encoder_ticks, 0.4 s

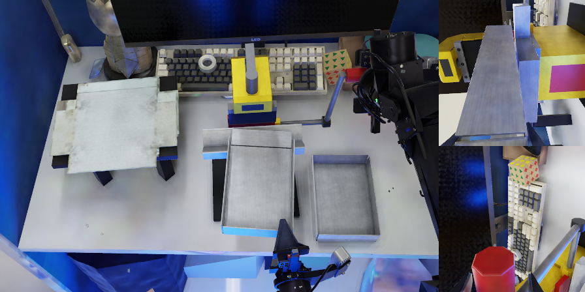R joints 11 120 139 -58 7 97, 560 -219 317, 76 1 -65, -65 0 -76, 40. L joints -69 124 65 65 -74 98, 331 -62 171, 100 9 -1, -1 2 -100, 40. Camera 3 3 1011, 52 5 -85, -2 -100 -7
2174,3415,3632,1392,2127,3146,40,1262,3456,2792,2787,1210,3167,40

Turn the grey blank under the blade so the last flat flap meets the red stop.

2174,3415,3632,1393,2127,3146,41,1295,3512,2886,2776,1193,3179,0
